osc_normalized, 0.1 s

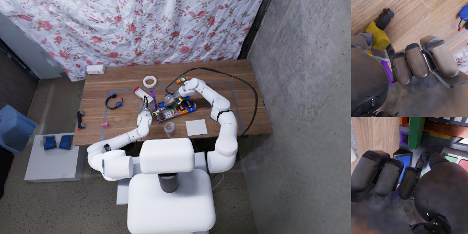R 570 -11 36, 14 -11 -98, -35 -93 6, 0, tips -37 -151 228, -39 -159 232, -20 -140 138, -1 -142 133, 16 -149 128. L 510 146 39, -6 20 -98, 93 35 1, 19, tips -82 147 212, -82 181 217, -43 152 124, -25 150 119, -8 162 111. Camera -192 -21 1305, 47 -1 -88, -6 -100 -1

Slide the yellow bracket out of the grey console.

[0.000, 0.000, 0.000, 0.000, 0.000, 0.000, 1.00, 0.000, 0.000, 0.000, 0.000, 0.000, 0.000, 0.000, 0.000, 0.000, 0.000, 0.000, 0.000, 0.000, 0.000, 0.000, -0.002, 0.009, 0.000, 0.000, 0.000, 0.000, 1.00, 0.000, 0.000, 0.000, 0.000, 0.000, 0.000, 0.000, 0.000, 0.000, 0.000, 0.000, 0.000, 0.000, 0.000, 0.000]
